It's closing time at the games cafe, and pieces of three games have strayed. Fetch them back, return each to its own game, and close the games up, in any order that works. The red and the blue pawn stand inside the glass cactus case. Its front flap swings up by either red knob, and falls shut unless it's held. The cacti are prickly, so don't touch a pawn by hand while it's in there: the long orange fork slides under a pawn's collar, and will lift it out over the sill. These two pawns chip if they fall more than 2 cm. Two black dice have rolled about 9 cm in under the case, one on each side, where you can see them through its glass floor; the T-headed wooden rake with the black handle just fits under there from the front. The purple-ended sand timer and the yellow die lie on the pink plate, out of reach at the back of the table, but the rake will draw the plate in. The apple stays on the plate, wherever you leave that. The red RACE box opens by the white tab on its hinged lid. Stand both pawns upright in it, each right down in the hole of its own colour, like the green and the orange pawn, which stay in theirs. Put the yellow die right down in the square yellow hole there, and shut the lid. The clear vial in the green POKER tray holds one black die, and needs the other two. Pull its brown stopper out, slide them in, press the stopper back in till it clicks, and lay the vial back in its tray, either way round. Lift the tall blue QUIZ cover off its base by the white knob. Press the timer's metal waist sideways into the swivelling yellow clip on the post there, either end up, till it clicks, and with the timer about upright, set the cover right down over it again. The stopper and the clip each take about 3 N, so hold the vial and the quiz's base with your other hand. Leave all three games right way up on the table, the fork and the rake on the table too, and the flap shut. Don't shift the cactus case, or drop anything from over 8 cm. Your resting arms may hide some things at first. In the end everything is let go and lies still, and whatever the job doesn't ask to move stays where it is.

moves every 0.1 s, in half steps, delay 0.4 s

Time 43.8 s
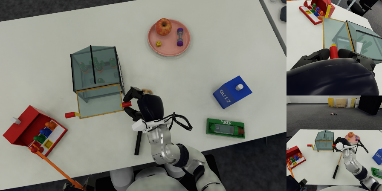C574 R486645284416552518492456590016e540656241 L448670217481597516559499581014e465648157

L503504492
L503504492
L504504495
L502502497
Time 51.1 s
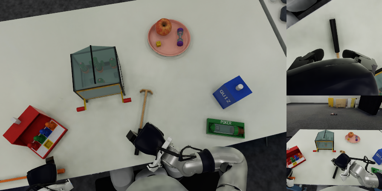C574 R498668258488598513405484527039e565648242 L413687229477597498486499599014e459662177

R493516512506496492500
R493514512508498493500
R493512512508498493500
R494512511508498493500
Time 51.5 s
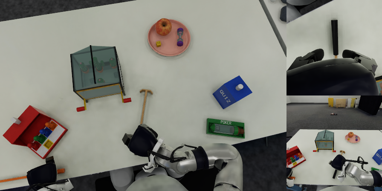C574 R497672258497598517402493519039e561648244 L413687229477597498486499599014e459662177

R494508511505498496500
R497504510
R498500509
R500498507
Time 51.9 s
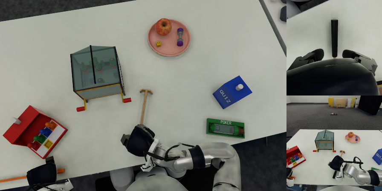C574 R495675258501598520401498515039e560648245 L413687229476597498486499599014e459662177

R500496507
R500496507
R500496507
R500496507
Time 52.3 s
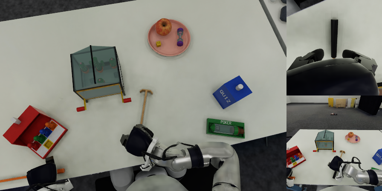C574 R495676259502598521401500513039e559648245 L413687229476597498486499599014e459662177

R501498506
hold
hold
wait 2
R500512500 L500500500498500499530
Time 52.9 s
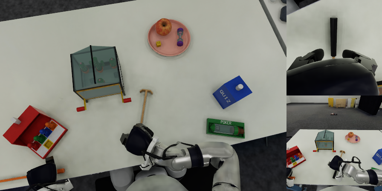C574 R495676260502598522401499514039e559648245 L413687229476597498486499599014e459662177

R500522500 L500500500498500499530
R500528500 L502500501498500499522
R498528499 L502502501501500498515
R498528499 L502472501501500498510
R498526499 L503450500501500498508
R500520497 L503448500500500500507
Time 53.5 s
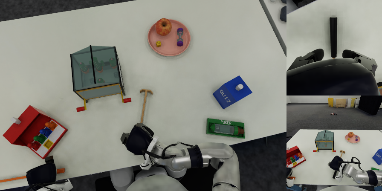C574 R495678260502598522401499516039e559649244 L413687229476597497486499599025e458662177

R498518496 L502454501501500498506
R498516496 L500460500501500498505
R498514496 L500464500501500498505
R500512497 L501470498500500500505
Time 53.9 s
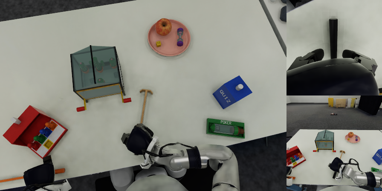C574 R495682260502598522401499516039e559651243 L413682229476597497486499599032e457661177

R498510496 L500476497500500500505
R498510496 L498480499500498500505
R499512494 L498488499501498498505
R499516494 L498494499501498498505
